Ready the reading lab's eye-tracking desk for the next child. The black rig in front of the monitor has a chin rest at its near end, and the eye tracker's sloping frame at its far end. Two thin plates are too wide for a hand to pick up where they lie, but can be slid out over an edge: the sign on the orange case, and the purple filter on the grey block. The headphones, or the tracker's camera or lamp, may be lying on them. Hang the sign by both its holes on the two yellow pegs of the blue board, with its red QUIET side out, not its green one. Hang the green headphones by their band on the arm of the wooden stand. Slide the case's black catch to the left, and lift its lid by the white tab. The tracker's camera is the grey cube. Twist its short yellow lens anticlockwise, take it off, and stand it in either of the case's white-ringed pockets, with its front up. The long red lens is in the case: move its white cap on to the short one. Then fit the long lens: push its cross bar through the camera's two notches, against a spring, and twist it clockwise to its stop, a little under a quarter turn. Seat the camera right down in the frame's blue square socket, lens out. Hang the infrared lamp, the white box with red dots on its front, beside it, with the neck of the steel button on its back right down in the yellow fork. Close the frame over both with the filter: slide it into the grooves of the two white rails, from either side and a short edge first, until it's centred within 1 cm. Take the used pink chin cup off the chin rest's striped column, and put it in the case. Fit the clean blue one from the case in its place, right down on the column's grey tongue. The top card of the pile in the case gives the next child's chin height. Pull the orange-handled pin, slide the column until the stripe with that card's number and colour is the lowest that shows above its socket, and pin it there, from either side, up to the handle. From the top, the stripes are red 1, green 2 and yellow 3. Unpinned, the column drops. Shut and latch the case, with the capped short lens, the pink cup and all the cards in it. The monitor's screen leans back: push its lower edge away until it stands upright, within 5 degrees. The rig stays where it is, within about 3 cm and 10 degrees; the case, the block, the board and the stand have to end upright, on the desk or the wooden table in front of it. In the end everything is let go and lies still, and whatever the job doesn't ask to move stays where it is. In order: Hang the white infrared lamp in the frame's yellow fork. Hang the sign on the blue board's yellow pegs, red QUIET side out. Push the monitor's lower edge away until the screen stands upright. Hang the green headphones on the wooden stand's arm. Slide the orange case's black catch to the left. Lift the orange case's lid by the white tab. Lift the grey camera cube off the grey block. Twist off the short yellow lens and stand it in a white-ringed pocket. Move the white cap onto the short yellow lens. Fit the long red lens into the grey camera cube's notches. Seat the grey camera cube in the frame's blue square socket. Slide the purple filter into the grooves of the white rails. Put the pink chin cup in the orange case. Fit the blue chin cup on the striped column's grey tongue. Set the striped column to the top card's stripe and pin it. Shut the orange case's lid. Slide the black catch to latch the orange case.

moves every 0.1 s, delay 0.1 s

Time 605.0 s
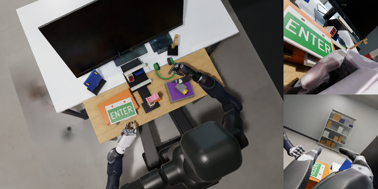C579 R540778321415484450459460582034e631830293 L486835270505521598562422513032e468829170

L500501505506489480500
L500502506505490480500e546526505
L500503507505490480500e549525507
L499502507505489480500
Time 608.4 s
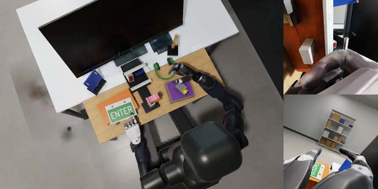C579 R540778321415484450459460582034e632829294 L488841283482509598496400509032e514850185

L502500503
hold
hold
hold
hold
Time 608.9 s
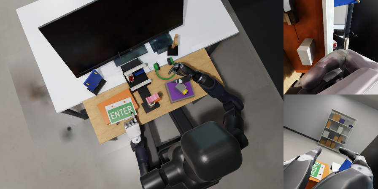C579 R540778321415484450459460582034e632829294 L488841284482510598496401509032e515850186

L501501501500501500471
L501500501500501500471
L500500500
hold
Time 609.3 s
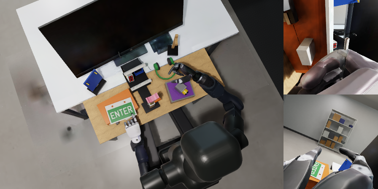C579 R540778321415484450459460582034e632829294 L488841284482510598496401509003e515850186

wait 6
L500496500
L500491500
L499475499500501499500
L498459496501502498500
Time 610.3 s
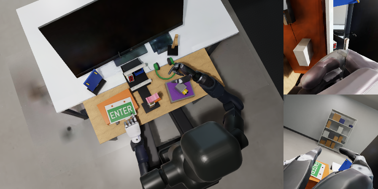C579 R540778321415484450459460582034e632829294 L488839285482512598495401511003e514850185

L492449489501508494500
L485449484500514491500
L483450483500515491500
L486451486500515492500
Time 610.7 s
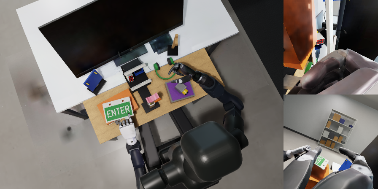C579 R540778321415484450459460582034e632829294 L484822282496514599483402513003e507848180

L493454490500516492500
L496455494501516492500
L500458497501516492500
L504461500501516492500
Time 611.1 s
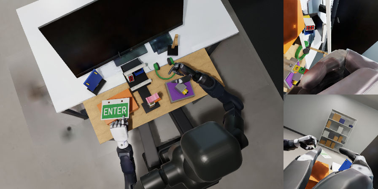C579 R540778321415484450459460582034e632829294 L480806279520513597470407519003e492844177

L507463502500515492500
L508464504500515491500
L508465505501515491500
L509466506501515491500
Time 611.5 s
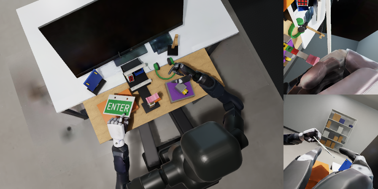C579 R540778321415484450459460582034e632829294 L483793280544509589460413529003e479841181

L510466506500515491500
L510466506500515491500
L510466505501515491500
L510467505501515490500
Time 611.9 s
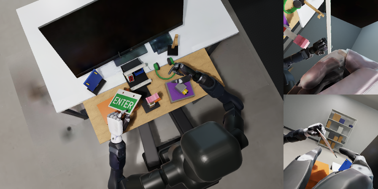C579 R540778321415484450459460582034e632829294 L486782282563502578454421540003e470837189

L510467506501515490500
L510467506501515490500
L510466506501514490500
L510467506500514490500
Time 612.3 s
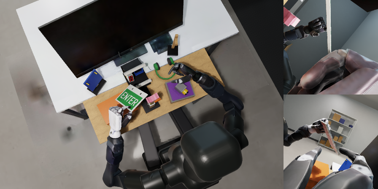C579 R540778321415484450459460582034e632829294 L490771285578491562451429551003e463834200

L511467505501515490500
L511467505501515490500
L511469507501515489500e486483530
L511471507501515489500e486482528
